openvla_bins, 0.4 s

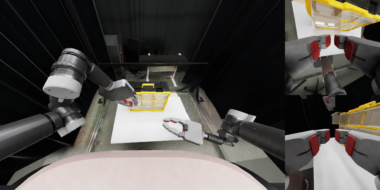R 169 215 633, -93 -25 26, 36 -70 62, 24. L -64 67 587, 30 41 86, 95 -19 -24, 19. Base. Camera 807, 0 -66 -75

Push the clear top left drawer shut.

128 128 128 128 128 128 58 128 133 129 131 128 126 47 128 128 128
